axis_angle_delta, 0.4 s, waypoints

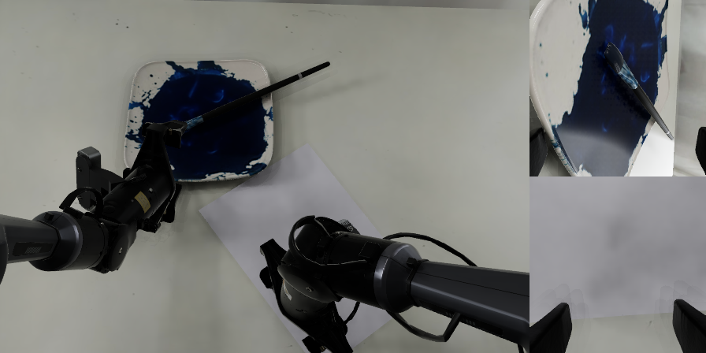R 169 -32 37, 0 2 -100, -83 -56 -1, 71. L 388 152 64, 82 -25 -52, 50 -15 85, 100. Camera 1 13 723, 48 1 -88, 1 -100 0

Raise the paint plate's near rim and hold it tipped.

right position: 0.3 -0.5 -1.7; rotation: 0.01 -0.02 1.00 1.3; gripper: 7.0
left position: 1.5 -0.5 -0.6; rotation: 0.45 0.89 -0.05 1.1
